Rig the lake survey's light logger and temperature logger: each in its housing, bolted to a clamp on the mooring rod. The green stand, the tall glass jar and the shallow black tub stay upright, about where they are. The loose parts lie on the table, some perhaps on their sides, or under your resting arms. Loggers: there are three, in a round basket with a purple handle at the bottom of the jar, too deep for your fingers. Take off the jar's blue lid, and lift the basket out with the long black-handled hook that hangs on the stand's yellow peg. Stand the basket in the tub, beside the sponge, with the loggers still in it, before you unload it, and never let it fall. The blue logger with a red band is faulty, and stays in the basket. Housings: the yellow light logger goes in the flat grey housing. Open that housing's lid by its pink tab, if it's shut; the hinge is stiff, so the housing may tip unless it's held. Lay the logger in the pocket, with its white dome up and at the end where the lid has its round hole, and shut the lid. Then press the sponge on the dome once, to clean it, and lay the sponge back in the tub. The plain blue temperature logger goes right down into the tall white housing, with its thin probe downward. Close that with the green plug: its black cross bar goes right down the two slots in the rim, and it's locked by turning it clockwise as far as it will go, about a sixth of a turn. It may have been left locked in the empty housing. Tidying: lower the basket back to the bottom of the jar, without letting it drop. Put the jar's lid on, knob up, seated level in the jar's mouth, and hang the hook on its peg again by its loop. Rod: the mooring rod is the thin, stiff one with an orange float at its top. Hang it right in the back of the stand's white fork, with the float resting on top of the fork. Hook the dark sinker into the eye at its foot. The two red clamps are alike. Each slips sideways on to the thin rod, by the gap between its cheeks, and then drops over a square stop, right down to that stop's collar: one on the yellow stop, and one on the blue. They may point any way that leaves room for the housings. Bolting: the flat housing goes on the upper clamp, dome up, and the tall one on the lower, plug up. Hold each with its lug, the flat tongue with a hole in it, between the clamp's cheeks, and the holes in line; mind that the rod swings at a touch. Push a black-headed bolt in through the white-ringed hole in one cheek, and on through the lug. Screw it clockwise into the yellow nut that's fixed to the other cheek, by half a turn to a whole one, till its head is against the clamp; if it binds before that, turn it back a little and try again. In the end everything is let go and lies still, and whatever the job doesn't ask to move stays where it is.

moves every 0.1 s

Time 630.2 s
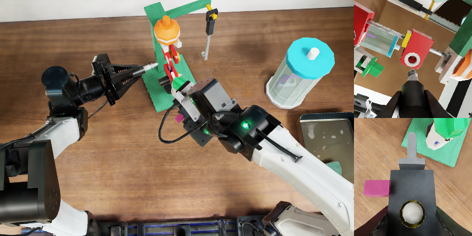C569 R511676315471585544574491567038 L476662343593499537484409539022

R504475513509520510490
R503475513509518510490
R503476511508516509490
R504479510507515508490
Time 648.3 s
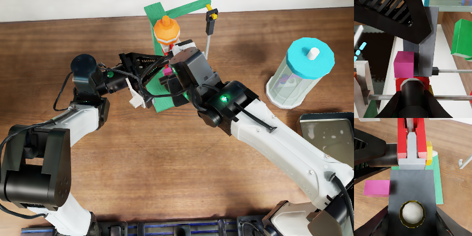C569 R503666338475572565594501535038 L491664348592499538501600502022

L501500499524500510490
L501499499524500510490
L501500499524500509490
L501500499524500509490
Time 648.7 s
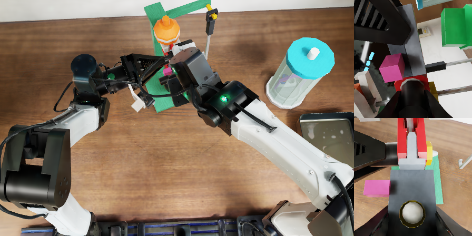C569 R503666338475572565594501535038 L491664348592498538492597524022

L501500499517500507490
L500500499511500505490
L500500499506501503490
L500500499504501501490
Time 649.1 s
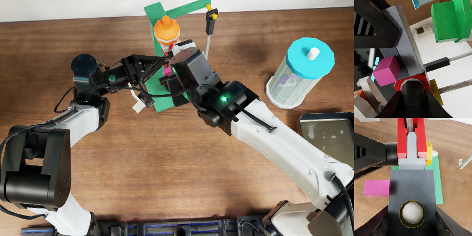C569 R503666338475572565594501535038 L491664349592498538488593534022

hold
hold
hold
hold
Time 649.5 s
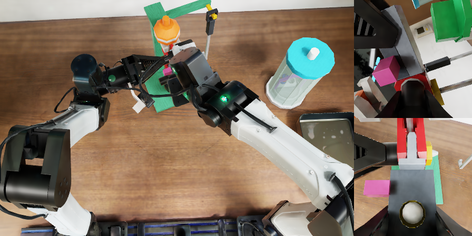C569 R503666338475571565594501535038 L491664349592498538487593535022

L500501500501500500521
L500501500500500500521
L500502500500500500516
L500503500
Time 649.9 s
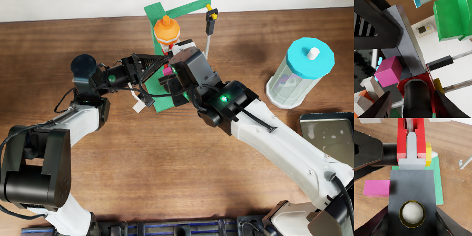C569 R503666338474571565593501536038 L491663349592497538487592537041

L500504500
L500504500
L500503500
L500503500
L497503499
L494503499
L494502499
L494501498
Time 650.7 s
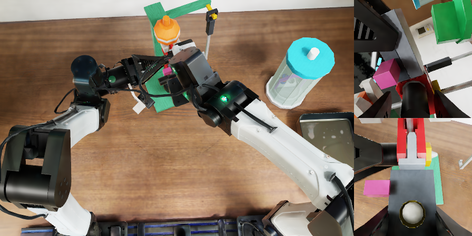C569 R503666338474571565593501536038 L491664348592498538487592536041

L493501498
L493500498479500492500
L493498500458501484500
L492497500441501476500
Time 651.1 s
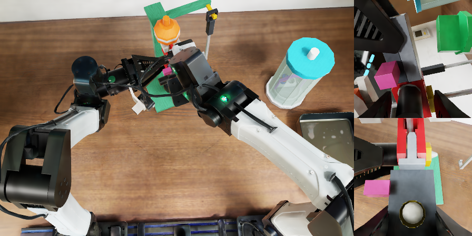C569 R503666338474571565593501536038 L491665347593499537495599516041

L492495501433501472500
L493494501429500471500
L493496501426501470500
L493496502425500470500
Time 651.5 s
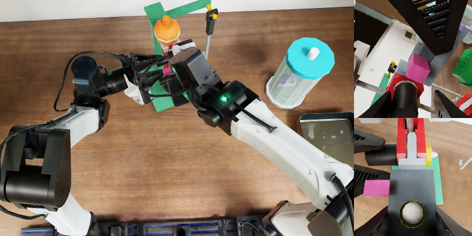C569 R503666338474571565593501536038 L491664346593500537520585451041

L493495502425500469500
L493495502446500477500
L493495502466499486500
L493496502483499493500
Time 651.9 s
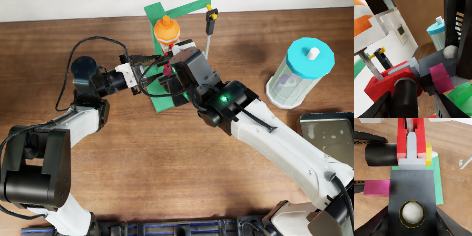C569 R503666338474571565593501536038 L492664346593500537533544417041

L493496502491499496500
L493495502496499498500
L493495502
L494495501
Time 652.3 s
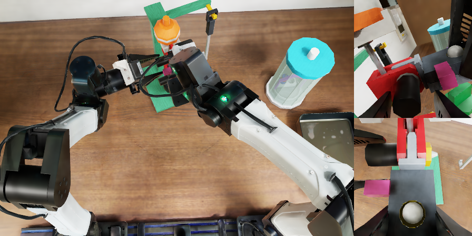C569 R503666338474571565593501536038 L490664347593501538535538414041

L497495500
L499495500
L500495500
L500495500
L499495500
